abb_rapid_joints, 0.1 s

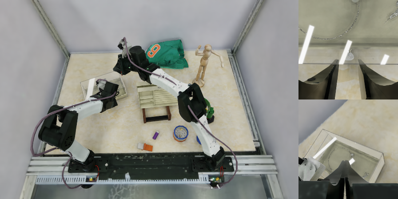R joints 41 133 118 -3 -19 17, 457 180 207, 46 84 -28, 75 -54 -39, 0. L joints -22 91 46 -12 -29 -36, 339 237 35, 61 26 -75, 38 -92 -2, 31. Camera -165 -23 952, 50 2 -87, 0 -100 -3
T_ROB_R: MoveAbsJ [41.4,132.6,117.9,-2.6,-19.3,17.1], vmax, fine, tool0;
T_ROB_R: g_MoveTo 0.0;
T_ROB_L: MoveAbsJ [-22.1,90.6,45.7,-12.4,-28.5,-35.9], vmax, fine, tool0;
T_ROB_L: g_MoveTo 30.7;

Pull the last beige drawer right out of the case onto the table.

T_ROB_L: MoveAbsJ [-20.6,92.5,45.5,-8.3,-27.2,-34.2], vmax, fine, tool0;
